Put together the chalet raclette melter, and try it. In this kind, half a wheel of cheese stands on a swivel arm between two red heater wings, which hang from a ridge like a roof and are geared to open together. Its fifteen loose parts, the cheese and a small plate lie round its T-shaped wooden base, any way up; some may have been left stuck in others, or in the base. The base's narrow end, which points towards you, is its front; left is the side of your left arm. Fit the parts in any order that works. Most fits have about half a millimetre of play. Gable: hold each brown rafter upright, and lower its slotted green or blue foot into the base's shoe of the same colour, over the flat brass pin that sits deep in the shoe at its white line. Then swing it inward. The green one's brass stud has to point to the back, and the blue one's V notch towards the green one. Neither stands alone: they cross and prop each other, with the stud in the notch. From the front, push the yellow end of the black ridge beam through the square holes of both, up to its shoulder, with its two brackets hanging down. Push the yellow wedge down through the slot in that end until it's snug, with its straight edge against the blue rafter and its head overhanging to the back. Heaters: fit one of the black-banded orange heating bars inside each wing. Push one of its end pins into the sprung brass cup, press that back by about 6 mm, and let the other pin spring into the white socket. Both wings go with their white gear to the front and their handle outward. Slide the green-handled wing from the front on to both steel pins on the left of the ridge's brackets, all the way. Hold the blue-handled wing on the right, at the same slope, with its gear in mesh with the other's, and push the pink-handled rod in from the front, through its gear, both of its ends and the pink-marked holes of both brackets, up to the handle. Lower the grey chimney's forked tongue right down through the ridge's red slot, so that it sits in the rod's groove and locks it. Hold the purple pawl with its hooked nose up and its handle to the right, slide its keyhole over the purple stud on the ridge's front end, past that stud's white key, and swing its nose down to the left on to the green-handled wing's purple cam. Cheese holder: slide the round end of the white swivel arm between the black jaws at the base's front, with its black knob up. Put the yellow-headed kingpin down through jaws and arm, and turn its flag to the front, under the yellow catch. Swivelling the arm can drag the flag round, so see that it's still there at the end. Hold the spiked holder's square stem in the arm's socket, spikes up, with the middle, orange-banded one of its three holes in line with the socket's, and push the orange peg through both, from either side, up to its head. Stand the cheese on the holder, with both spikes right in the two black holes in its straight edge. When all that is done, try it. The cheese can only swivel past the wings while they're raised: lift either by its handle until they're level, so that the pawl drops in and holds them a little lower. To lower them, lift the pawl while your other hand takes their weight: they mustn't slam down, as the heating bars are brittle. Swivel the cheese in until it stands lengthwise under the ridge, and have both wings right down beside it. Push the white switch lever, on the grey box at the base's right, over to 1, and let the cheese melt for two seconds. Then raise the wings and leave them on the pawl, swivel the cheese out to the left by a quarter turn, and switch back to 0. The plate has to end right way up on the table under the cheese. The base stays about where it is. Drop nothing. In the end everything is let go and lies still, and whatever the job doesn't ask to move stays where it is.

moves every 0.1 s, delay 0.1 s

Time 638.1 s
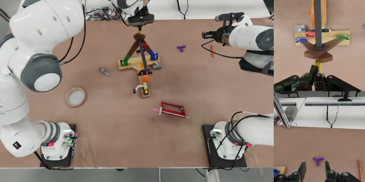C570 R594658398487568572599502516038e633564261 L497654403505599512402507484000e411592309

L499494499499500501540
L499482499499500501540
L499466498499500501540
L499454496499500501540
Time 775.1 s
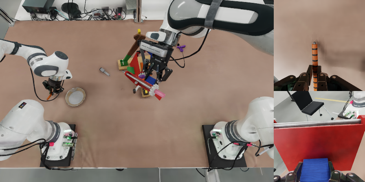C570 R508645311468566432429531563051e613567279 L342727333440574470579548463011e341577301

L599483573517569519490e533529557
L623477573523568515490e541530554
L598487551519547506490e528525541
L615483540521545501490e533526538
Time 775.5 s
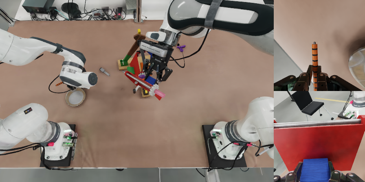C570 R508645311468566432429531563051e613567279 L367717353423555531523570432011e352582314

L634475531525548497490e538527535
L608483521520536495490e527525530
L632475502522540490490e538527530
L651465485525544485490e546529527
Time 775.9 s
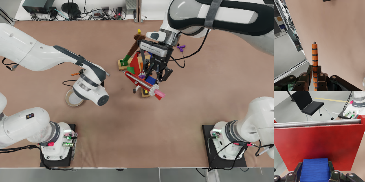C570 R508645311468566432429531563051e613567279 L399706362443540572491584447011e364585320

L620475483519534486490e535526523
L630467461519535481490e544527521
L635458443520537476490e549528517
L605470452514529479490e536526516
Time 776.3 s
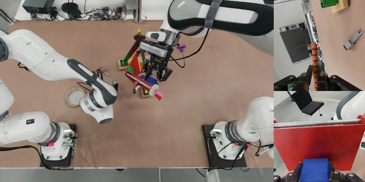C570 R508645311468566432429531563051e613567279 L435692358479522595483595474011e377588322

L604464433512530476490e542527513
L601458420511531472490e544528510
L576470436506524476490e533525511
L571467424504524475490e537526508
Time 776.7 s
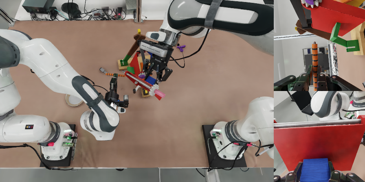C570 R508645311468566432429531563051e613567279 L465676340513504599496600497011e389591322

L564464418503525473490e538527505
L560459411502526471490e540528503
L550462411499524472490e540528501
R498502504 L542465419497522473490e537526500
